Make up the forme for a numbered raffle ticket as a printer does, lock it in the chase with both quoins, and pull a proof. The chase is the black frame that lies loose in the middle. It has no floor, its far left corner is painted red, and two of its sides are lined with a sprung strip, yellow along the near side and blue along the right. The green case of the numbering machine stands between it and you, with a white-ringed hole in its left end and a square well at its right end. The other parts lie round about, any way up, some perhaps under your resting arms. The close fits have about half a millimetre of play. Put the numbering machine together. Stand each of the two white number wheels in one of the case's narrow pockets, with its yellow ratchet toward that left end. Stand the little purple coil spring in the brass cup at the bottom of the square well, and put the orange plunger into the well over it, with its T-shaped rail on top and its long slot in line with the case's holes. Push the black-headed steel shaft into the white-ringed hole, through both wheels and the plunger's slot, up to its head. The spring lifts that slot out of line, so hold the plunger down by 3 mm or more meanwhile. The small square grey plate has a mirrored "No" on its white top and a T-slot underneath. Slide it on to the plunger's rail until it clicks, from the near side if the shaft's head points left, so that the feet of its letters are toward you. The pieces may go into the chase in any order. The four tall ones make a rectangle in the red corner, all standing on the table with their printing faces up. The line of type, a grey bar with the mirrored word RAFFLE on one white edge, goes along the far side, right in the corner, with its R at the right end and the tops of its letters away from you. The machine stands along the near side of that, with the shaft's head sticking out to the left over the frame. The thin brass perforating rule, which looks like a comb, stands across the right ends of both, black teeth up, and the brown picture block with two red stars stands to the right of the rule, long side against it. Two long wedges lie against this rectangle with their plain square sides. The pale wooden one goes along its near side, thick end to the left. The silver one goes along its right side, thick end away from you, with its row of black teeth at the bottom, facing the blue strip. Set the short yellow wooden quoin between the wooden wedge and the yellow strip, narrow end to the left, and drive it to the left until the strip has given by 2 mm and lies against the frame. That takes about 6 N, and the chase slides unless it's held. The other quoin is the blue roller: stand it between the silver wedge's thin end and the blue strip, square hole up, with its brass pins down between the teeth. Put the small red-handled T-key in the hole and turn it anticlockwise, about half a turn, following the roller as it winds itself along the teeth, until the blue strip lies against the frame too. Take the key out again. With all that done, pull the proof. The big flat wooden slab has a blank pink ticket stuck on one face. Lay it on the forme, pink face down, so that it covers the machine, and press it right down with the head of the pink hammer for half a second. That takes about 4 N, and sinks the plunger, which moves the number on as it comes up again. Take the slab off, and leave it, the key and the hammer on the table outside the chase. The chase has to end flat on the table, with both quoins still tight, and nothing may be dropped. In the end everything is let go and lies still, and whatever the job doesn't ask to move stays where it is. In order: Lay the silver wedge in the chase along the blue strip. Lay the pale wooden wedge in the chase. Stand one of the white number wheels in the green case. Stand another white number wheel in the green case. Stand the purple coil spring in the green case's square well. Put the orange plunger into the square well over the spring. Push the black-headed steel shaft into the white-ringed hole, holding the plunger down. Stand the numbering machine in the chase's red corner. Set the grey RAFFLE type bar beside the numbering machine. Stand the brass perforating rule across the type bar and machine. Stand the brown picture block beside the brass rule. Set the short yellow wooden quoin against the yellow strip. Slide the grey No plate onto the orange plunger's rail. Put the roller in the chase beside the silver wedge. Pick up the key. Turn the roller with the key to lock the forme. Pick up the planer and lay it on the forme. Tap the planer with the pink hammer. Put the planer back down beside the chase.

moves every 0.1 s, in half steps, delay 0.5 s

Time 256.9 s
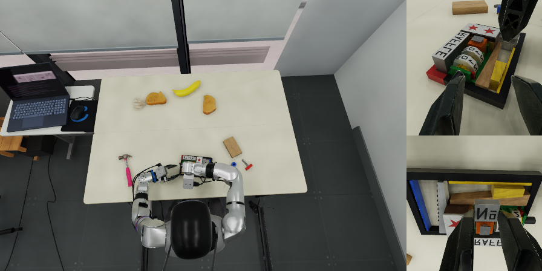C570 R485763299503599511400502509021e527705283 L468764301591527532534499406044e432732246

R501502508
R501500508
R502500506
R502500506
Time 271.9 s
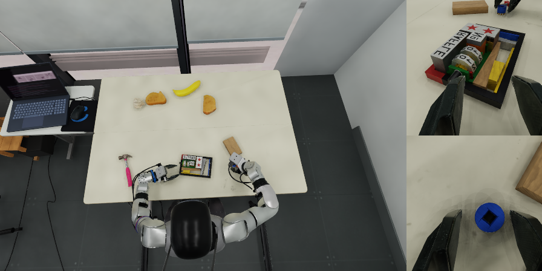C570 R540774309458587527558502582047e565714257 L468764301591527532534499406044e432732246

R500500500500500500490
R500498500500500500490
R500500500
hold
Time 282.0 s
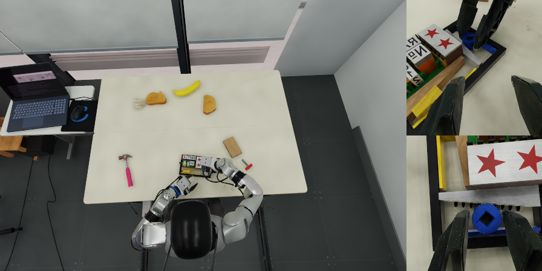C570 R503773305446584507520505598032e553718268 L490763288571547552560500420044e434736226

R558488496511524517537
R564486503513526517518
R564486503515526519507
R568486503513526517500
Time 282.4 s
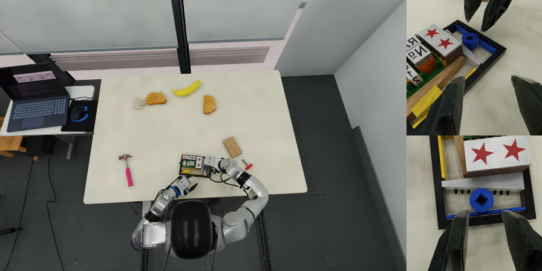C570 R510767304446583513527503596045e559716264 L490763288571547552560500420044e434736226

R566484507515526517500
R574488505515528515500
R572488505515528515500
R576488505513528515500
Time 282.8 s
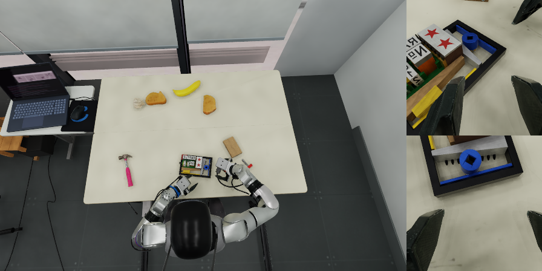C570 R523767302443578526542501591081e566713253 L490763288571547552560500420044e434736226

R580488504513530515500
R580490502513528513500
R582490502513528513500
R586490502513530513500
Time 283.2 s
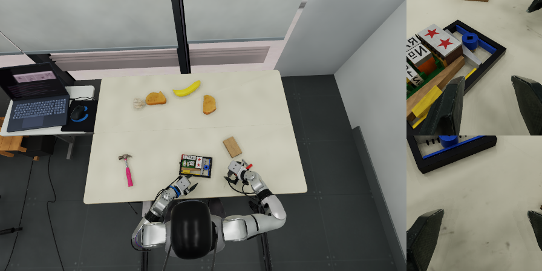C570 R535767301442571540556500583081e570711244 L490763288571547552560500420044e434736226

R580496498511530513500
R572498497509526511500
R562498496507522511500
R555502494505518508500
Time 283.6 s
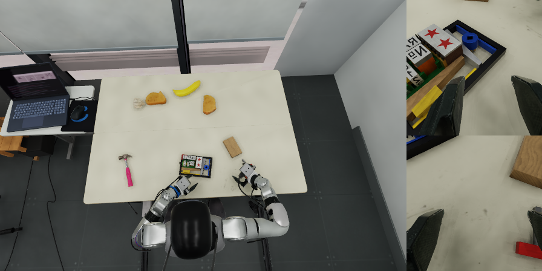C570 R548766301445564554569498573081e571711238 L490763288571547552560500420044e434736226

R547502493504516506500
R541502493504514504500
R530500496502510502500
R520506495502506502500
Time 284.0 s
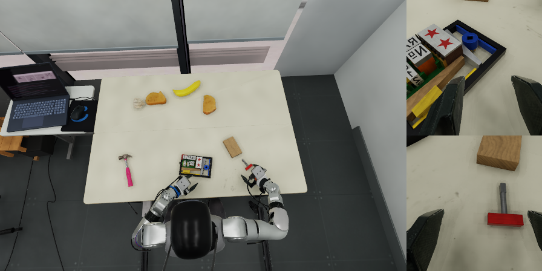C570 R559766301449556565579500562081e571713236 L490763288571547552560500420044e434736226

R514512495
R512516495
R513520491496504500500
R511520491
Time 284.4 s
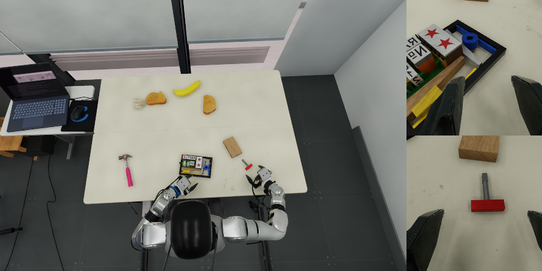C570 R565767300452553570583501556081e570715235 L490763288571547552560500420044e434736226

R509516491
R507510490
R507506490
R507506490
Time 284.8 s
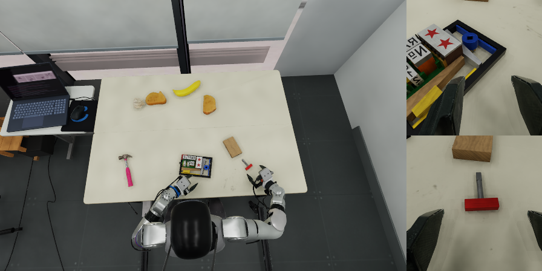C570 R566768301452551571583501555081e569717236 L490763288571547552560500420044e434736226

R507506490
R507506490
R502504494
R502502494
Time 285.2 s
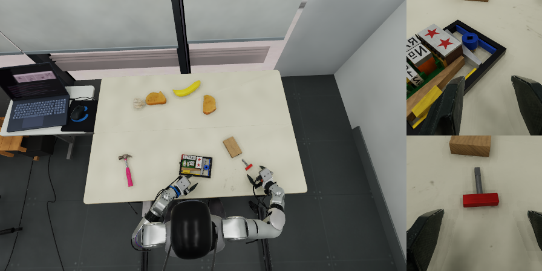C570 R567769301453552572584501554081e568719237 L490763288571547552560500420044e434736226

hold
hold
hold
hold
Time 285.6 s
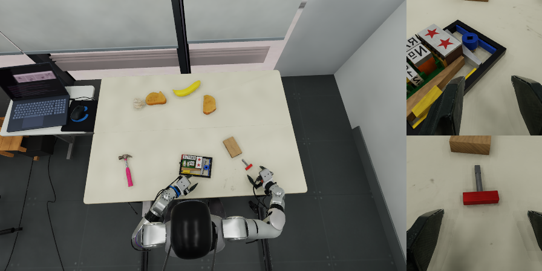C570 R567770300453552571584502554081e568718237 L490763288571547552560500420044e434736226

hold
hold
hold
R493508512
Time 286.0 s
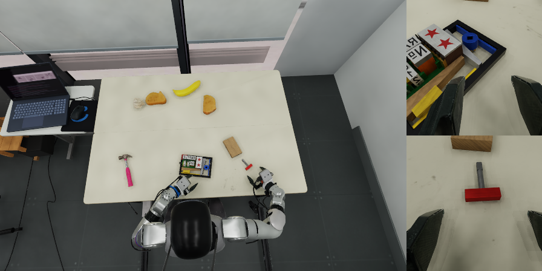C570 R567770300453553571584502554081e568719237 L490763288571547552560500420044e434736226

R486514521
R482520525
R483524519500500498500
R485522515
R489514511
R489512509
R489510509
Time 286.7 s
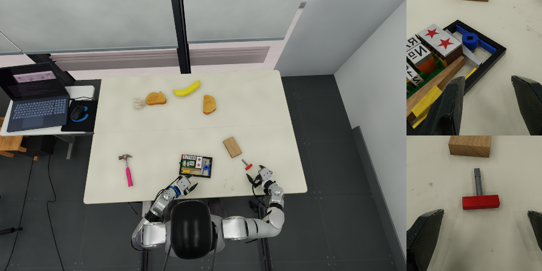C570 R565771303453551572584502554081e567720238 L490763288571547552560500420044e434736226

R487510509
R489510511
R487512511
R487512509
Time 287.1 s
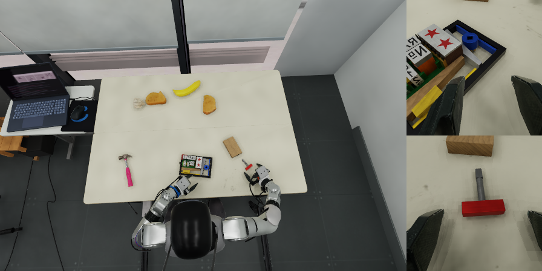C570 R564774305453552572584502554081e565722241 L490763288571547552560500420044e434736226

R492508503500498500495
R492504503500498500495
R492502501
R492500503
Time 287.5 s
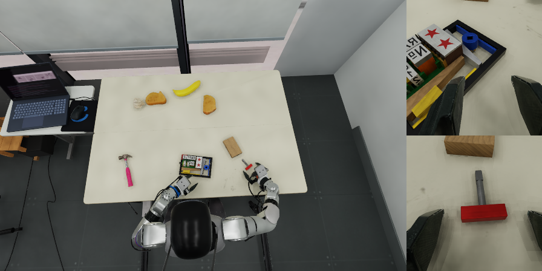C570 R563775307454552572585502553081e564723242 L490763288571547552560500420044e434736226

R492502501
R494502502
R496502502500498500460
R496502502500498500460
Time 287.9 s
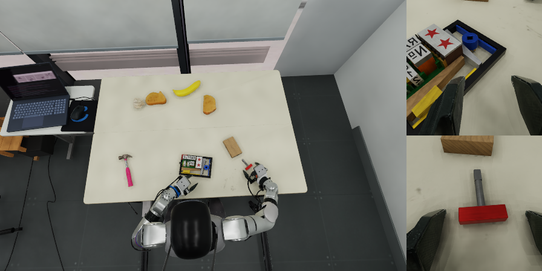C570 R562776307454552572585501553077e564724243 L490763288571547552560500420044e434736226

R498500500500500500469
R498500500500500500488
R498500500500500500488
R502500500500500498488
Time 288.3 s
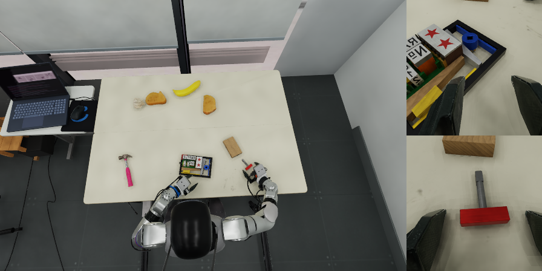C570 R562776307454552572584501554064e564724243 L490763288571547552560500420044e434736226

hold
hold
hold
hold
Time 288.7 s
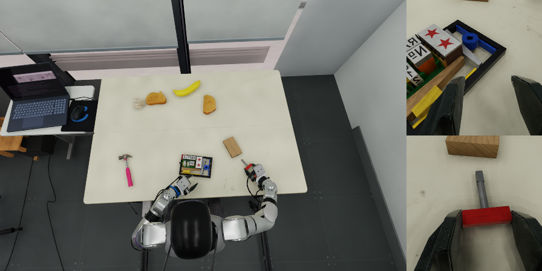C570 R561776307453552571584502554045e563724244 L490763288571547552560500420044e434736226

R502498500500512500490
R502498500500526500490
R502498502500536502490
R502500504500538504490
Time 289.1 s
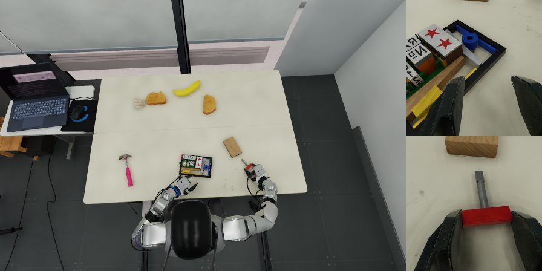C570 R561776308453552571584501554045e564724242 L490763288571547552560500420044e434736226

R502500504500526504490
R500500504500514502490
R500500502500506502514
R502500500500504502510
R502500500500502502507
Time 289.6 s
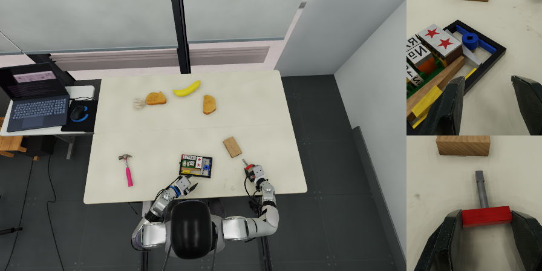C570 R562776307466552578592500540045e565723238 L490763288571547552560500420044e434736226

hold
hold
hold
R498500500504486502500
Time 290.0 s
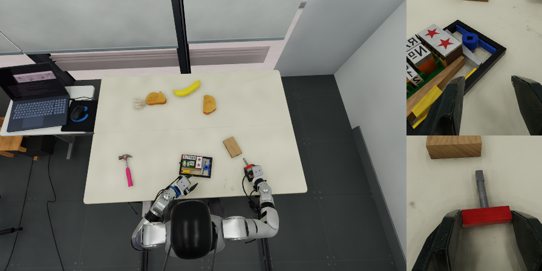C570 R562776308471553580594500535054e565722237 L490763288571547552560500420044e434736226

R498500498506470504500
R498500498506474502500
R500504494502486498500
R496504494500494498500
R494502498
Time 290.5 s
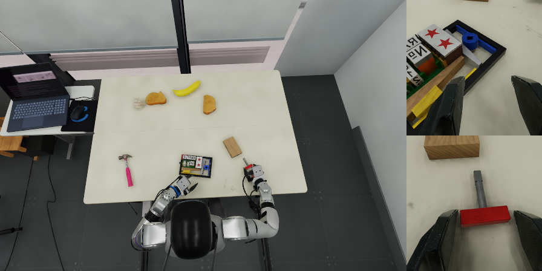C570 R562776308469552580594501535054e565723238 L490763288571547552560500420044e434736226

R494502500500496498478
R496502500500496498478
R496500500500498500487
R498500500498498500489
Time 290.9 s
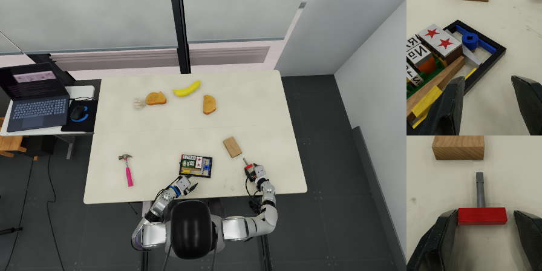C570 R563776308461549578590502544054e564724240 L490763288571547552560500420044e434736226

R498500500498500500489
R500502500500500500489
hold
hold
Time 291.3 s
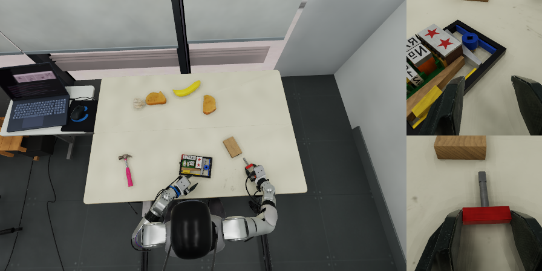C570 R562776308460549578589501545044e564724240 L490763288571547552560500420044e434736226

hold
hold
R500484498 L491494513498502502460
R500468498 L482488527498504506460
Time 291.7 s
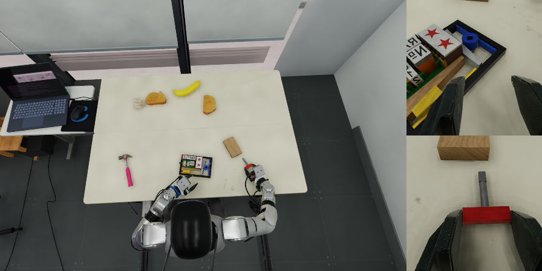C570 R562776308460548578589501545044e564724240 L490763288571547552560500420044e434736226

R488456501499492490490 L467484548493508514469
R475448508499488484490 L460486557489508515489
R471454508501486484490 L458492553487506515500
R464470503499484484490 L456500555485504515500
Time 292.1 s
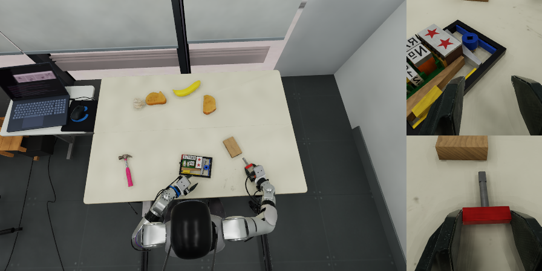C570 R562776307460549577589501546044e565723240 L490763289571547552559500420031e434736229

R466478504499482480490 L452502561487506517500
R470482502498482476490 L447504566487506517500
R468484502498482476490 L447512566487506517500
R468486500496480476490 L449516569487506517500
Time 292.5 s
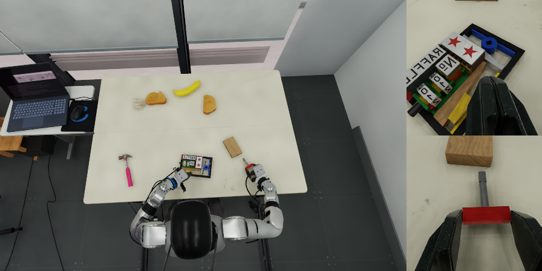C570 R560769307459555573586495551044e569717237 L485759298570554547554503416000e431733239

R468484502498480478490 L447516568489506517500
R464480503498478474490 L449526567491504519500
R458480501496476468490 L458534561493504518500
R456478501497472464490 L473536540495502512500
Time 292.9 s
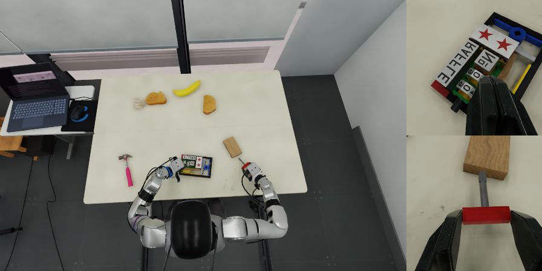C570 R554766307460562568579486560044e571711238 L478760309566564539549502413000e430728251

R456480501497472464490 L490530521500500506500
R458482499495472464490 L499524510
R460484495495472462490 L507516511
R462484493493472461490 L501508510
